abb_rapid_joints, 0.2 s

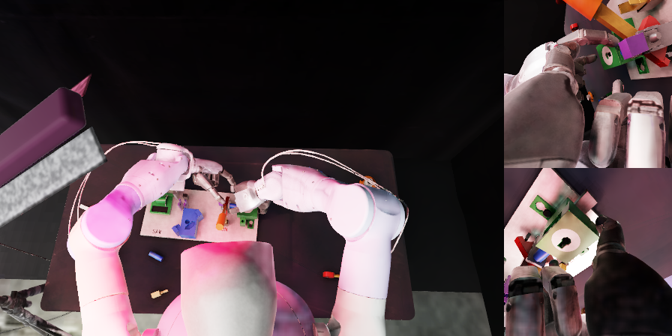R joints 118 -12 -61 84 -108 -27 20, 432 -35 81, 19 -3 -98, -13 -99 0, 78, tips -63 -45 201, -61 -137 203, -28 -74 101, -8 -76 93, 11 -84 84. L joints 98 -19 -41 52 -43 34 28, 459 44 120, -71 -43 -56, 70 -36 -61, 66, tips -56 58 198, -55 136 198, -28 79 96, -7 80 91, 12 87 82. Camera 74 -35 1201, 41 -1 -91, -3 -100 0
T_ROB_R: MoveAbsJ [118.2,-11.9,-61.2,83.9,-107.6,-26.7,20.4], vmax, fine, tool0;
T_ROB_R: g_MoveTo 77.6;
T_ROB_R: Set_thumb [-62.6,-44.6,200.6];
T_ROB_R: Set_index [-60.6,-137.0,202.5];
T_ROB_R: Set_middle [-28.2,-74.5,100.9];
T_ROB_R: Set_ring [-8.4,-76.0,92.7];
T_ROB_R: Set_little [11.2,-84.0,83.8];
T_ROB_L: MoveAbsJ [97.9,-19.2,-41.2,52.1,-42.9,33.7,27.5], vmax, fine, tool0;
T_ROB_L: g_MoveTo 65.8;
T_ROB_L: Set_thumb [-56.3,57.9,197.6];
T_ROB_L: Set_index [-55.4,136.5,197.7];
T_ROB_L: Set_middle [-27.7,78.8,96.3];
T_ROB_L: Set_ring [-6.9,80.3,90.8];
T_ROB_L: Set_little [12.4,86.7,82.1];

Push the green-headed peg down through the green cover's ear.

T_ROB_R: MoveAbsJ [122.4,-14.0,-61.1,87.4,-106.8,-26.0,21.9], vmax, fine, tool0;
T_ROB_R: g_MoveTo 80.2;
T_ROB_R: Set_thumb [-62.4,-45.2,200.7];
T_ROB_R: Set_index [-60.3,-136.4,202.6];
T_ROB_R: Set_ring [-8.4,-75.9,92.8];
T_ROB_L: MoveAbsJ [97.4,-21.1,-38.7,52.0,-44.2,35.9,26.6], vmax, fine, tool0;
T_ROB_L: g_MoveTo 67.1;
T_ROB_L: Set_thumb [-56.0,58.7,197.7];
T_ROB_L: Set_index [-55.2,136.1,197.7];
